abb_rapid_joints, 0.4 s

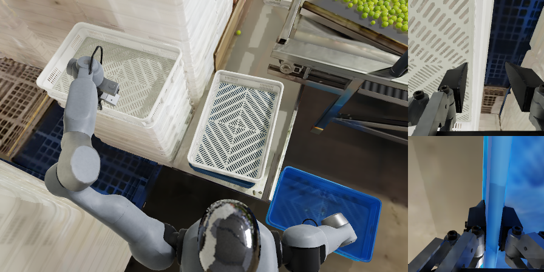R joints -46 51 -89 34 43 0 -2, 48 -514 -253, -4 -13 -99, 93 -36 1, 11. L joints -87 -60 145 -67 -40 -22 71, 543 526 568, 12 27 -96, -96 28 -4, 43. Camera 4 0 1534, 38 9 -92, 3 -100 -8
T_ROB_R: MoveAbsJ [-45.9,51.3,-89.4,34.1,43.2,0.0,-2.0], vmax, fine, tool0;
T_ROB_R: g_MoveTo 10.5;
T_ROB_L: MoveAbsJ [-87.2,-59.8,145.0,-66.7,-40.4,-21.6,70.7], vmax, fine, tool0;
T_ROB_L: g_MoveTo 42.9;

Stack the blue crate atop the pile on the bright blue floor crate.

T_ROB_R: MoveAbsJ [-47.0,53.4,-89.0,29.9,43.8,1.2,-3.1], vmax, fine, tool0;
T_ROB_R: g_MoveTo 0.0;
T_ROB_L: g_MoveTo 44.1;
